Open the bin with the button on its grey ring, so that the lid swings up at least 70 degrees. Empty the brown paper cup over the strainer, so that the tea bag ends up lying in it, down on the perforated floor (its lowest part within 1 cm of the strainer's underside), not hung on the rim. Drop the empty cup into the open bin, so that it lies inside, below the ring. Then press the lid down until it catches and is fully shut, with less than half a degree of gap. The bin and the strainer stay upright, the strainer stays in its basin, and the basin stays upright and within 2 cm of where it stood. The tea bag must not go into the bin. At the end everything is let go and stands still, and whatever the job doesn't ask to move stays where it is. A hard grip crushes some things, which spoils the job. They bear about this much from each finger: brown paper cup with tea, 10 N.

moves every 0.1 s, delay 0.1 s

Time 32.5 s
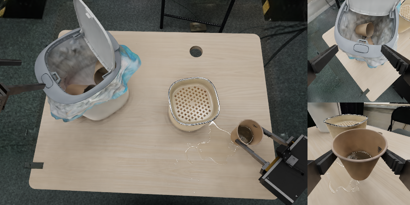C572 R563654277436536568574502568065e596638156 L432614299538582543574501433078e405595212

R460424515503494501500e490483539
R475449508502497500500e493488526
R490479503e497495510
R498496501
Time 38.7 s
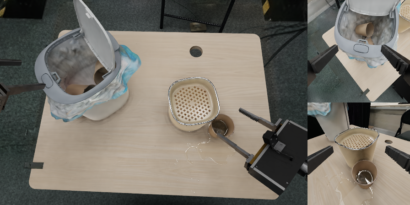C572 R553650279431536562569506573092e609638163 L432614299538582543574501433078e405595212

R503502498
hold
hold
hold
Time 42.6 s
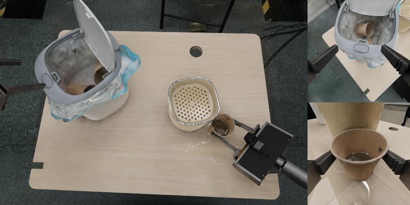C572 R552675284431537562567501575065e606637166 L432614299538582543574501433078e405595212

R500500500500500500495
R503495498500500500508
R506491496
R507491496
R507490496
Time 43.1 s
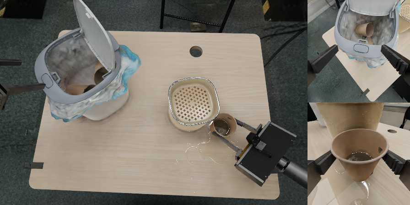C572 R552672284431536562567501574065e606637165 L432614299538582543574501433078e405595212

R506489495
R506490495
R507490495
R507490495
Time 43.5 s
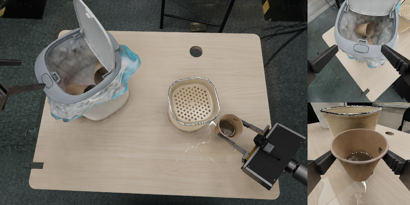C572 R555666281431536562567501574065e608638163 L432614299538582543574501433078e405595212

R504495498
hold
hold
hold
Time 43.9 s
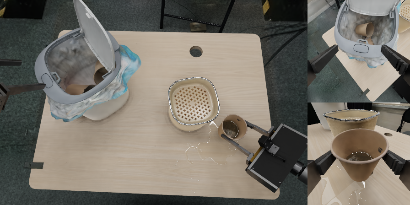C572 R557664281431536562567500574065e610638162 L432614299538582543574501433078e405595212

R500490501e501499502
R499466504501499501500e503497507
R498442505502499503500e504495513
R499429503502499503500e505494515
R501429499e506493516
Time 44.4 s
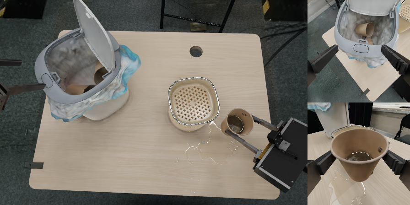C572 R556647281429534561566502575065e611637165 L432614299538582543574501433078e405595212

R502442496502500500500e505494513
R501465496e503496507
R501488499e501499503
R500498500
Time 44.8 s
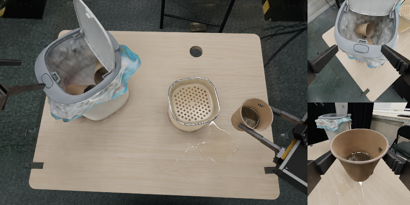C572 R556627280428532562565501576065e613634170 L432614299538582543574501433078e405595212

hold
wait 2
R496500504499501502500e497500501
R482502513496502506500e488497506
R465505523493503510500e479494512
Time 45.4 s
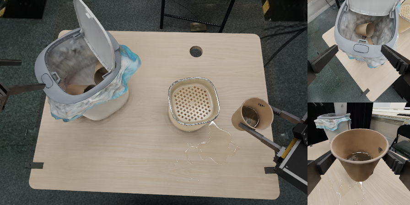C572 R555627282428532562566504575065e611634171 L432614299538582543574501433078e405595212

R450508528490504513500e471490516
R442512527488504514500e467487518
R438515522487503512500e467485517
R441515515488503510500e470485515
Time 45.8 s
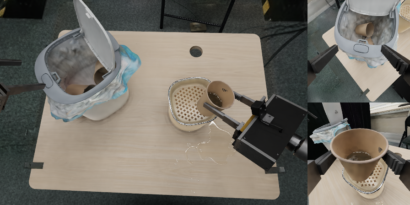C572 R534632294427528562568528568065e600630178 L432614299538582543574501433078e405595212

R452513509491502507500e476488510
R471508504495501503500e485492506
R488502501e494497502
R497500500
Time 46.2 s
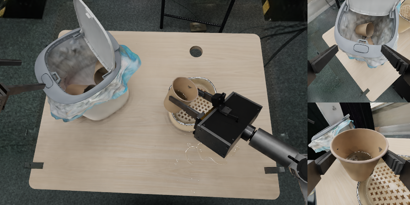C572 R517636298425528561566541563065e591625182 L432614299538582543574501433078e405595212

hold
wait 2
R500500500484506512500
R500500500468511525500
R501500500465513528500
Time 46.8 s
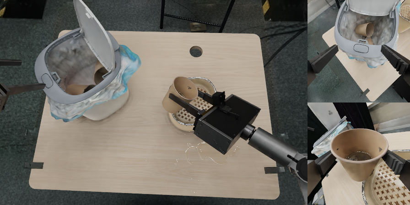C572 R517636298426528561563560549065e590625182 L432614299538582543574501433078e405595212

R499500500465513527500
R499501499465512527500
R499500499466512527500
R500500500465513527500
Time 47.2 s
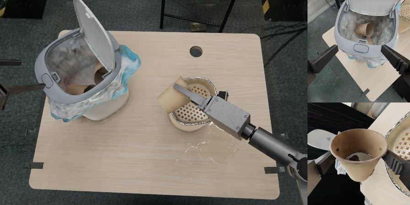C572 R517636298426528561537593503065e586624181 L432614299538582543574501433078e405595212

R500500500465513527500
R499500499466512527500
R499500499465512527500
R499500500465513527500
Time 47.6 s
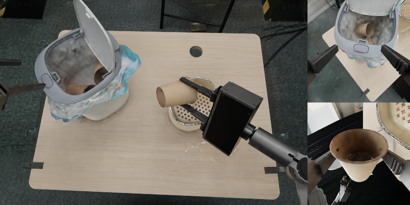C572 R517636298426528561485582445065e581622180 L432614299538582543574501433078e405595212

R499500500465513527500
R499499500481506515500
R499499500497501502500
R501500500
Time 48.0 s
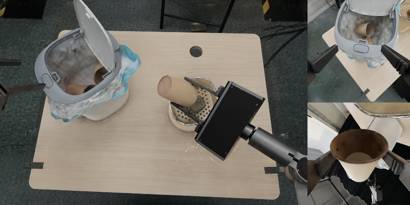C572 R517636298426528561455548424065e577621180 L432614299538582543574501433078e405595212

hold
hold
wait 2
R500500500516494488500
R500500500532488476500
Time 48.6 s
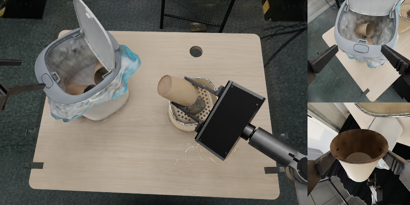C572 R517636298426528561459553426065e578621180 L432614299538582543574501433078e405595212

R499500500535487473500
R501500501535488473500
R501500500535487473500
R501500500535487473500
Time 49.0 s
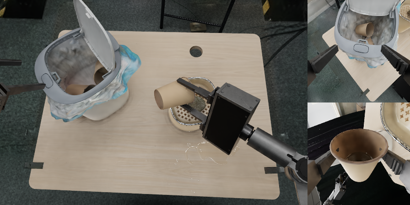C572 R516636298425527561503593462065e582623180 L432614299538582543574501433078e405595212

R501500500534488473500
R501500500535488473500
R501501500535487473500
R500501501534488473500
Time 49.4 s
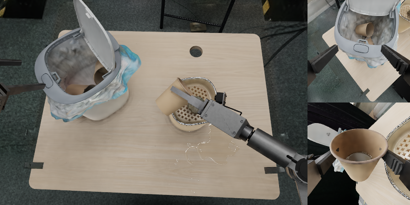C572 R516636297425527561542590511065e586624181 L432614299538582543574501433078e405595212

R500500501535488473500
R501499500535487473500
R501500500519493485500
R501500501503499497500
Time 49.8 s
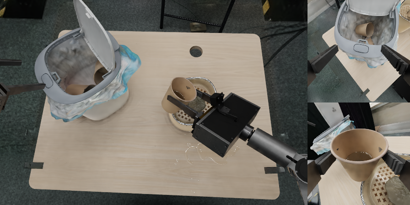C572 R516636297425528561566543561065e591625182 L432614299538582543574501433078e405595212

hold
hold
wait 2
R497492498502499500500e499499501
R489471493504495498500e498496505
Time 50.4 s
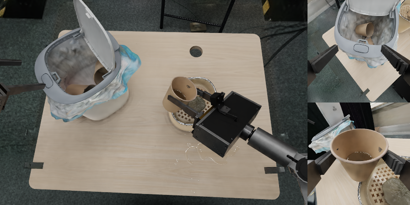C572 R516635298426528561566541563065e591625183 L432614299538582543574501433078e405595212

R483448485507492494500e498490511
R481434478510491490500e497487515
R484430473511492488500e496484517
R491434471511495486500e496482518
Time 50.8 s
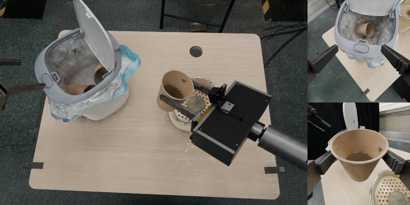C572 R510613291422530556563527573065e591621187 L432614299538582543574501433078e405595212

R500441473511499486500e496482517
R505451477509502488500e497484514
R507463483507504491500e497487511
R506478490504503495500e498492506
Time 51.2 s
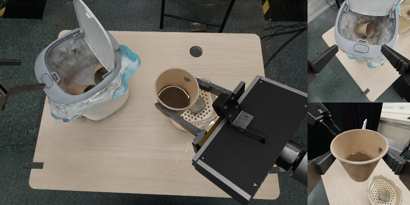C572 R510589280429537560565504576065e589614194 L432614299538582543574501433078e405595212

R503492496e500497502
hold
hold
hold
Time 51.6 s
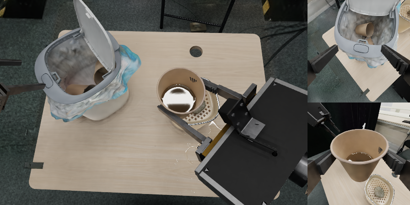C572 R511585278431538562567500575065e589612195 L432614299538582543574501433078e405595212

hold
L511500499501502499500e503503499
L540499498505508495500e511514496
L575497493510514490500e522526492
L599491481513518485500e530536486
L610481468515520480500e534540481
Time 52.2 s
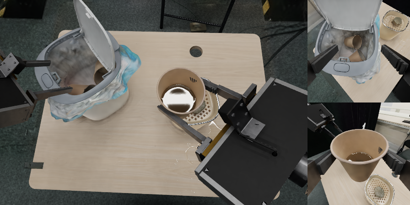C572 R511585278431538562567500575065e589612195 L455612296553572544564500423078e411602209

L605471457514519478500e535538477
L587465452512516478500e533532476
L563466457509512481500e526525479
L536479472505507488500e516515486
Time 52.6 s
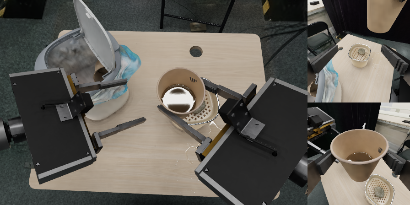C572 R511585278431538562567500575065e589612195 L495599277583542537541500409078e424616201

L513493489502502496500e506506494
L502499498
hold
hold
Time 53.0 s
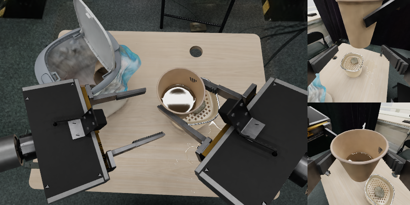C572 R511585278431538562567500575065e589612195 L501595272587535536538500407078e428619198

hold
L513499506e503496504
L537497517e509488511
L540497517e511487512
L519497507e506493506
L504500501
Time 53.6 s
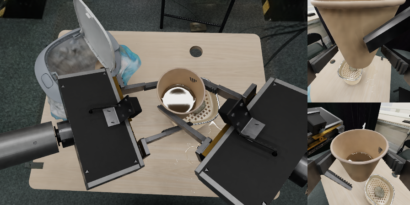C572 R511585278431538562567500575065e589612195 L514595277587535535538500407078e431616201

hold
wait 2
L500500500500500500495
L500500500500500500495
L500500500500500500495
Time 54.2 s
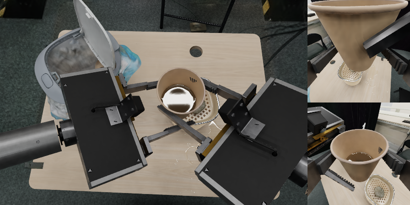C572 R511585278431538562567500575065e589612195 L514595277587535535538500407076e431616201

L500500500500500500495
L500500500500500500495
L500500500500500500495
L500500500500500500495
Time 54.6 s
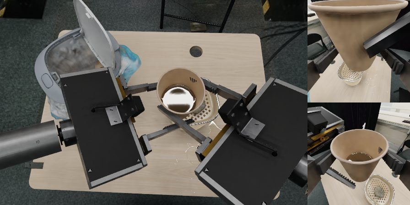C572 R511585278431538562567500575065e589612195 L514595277587535535538500407070e431616201

L500500500500500500495
L500500500500500500495
L500500500500500500495
L500500500500500500495
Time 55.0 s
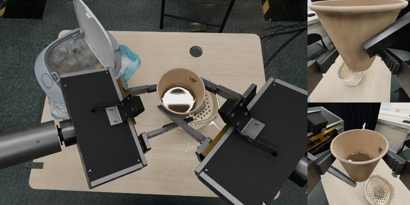C572 R511585278431538562567500575065e589612195 L514595277587535535538500407064e431616201

L500500500500500500495
L500500500500500500495
L500500500500500500495
L500500500500500500495
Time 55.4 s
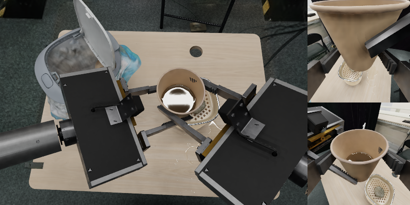C572 R511586278431538562566500575065e589612195 L514595277587535536538500407059e431616201

L500500500500500500495
L500500500500500500509
hold
hold
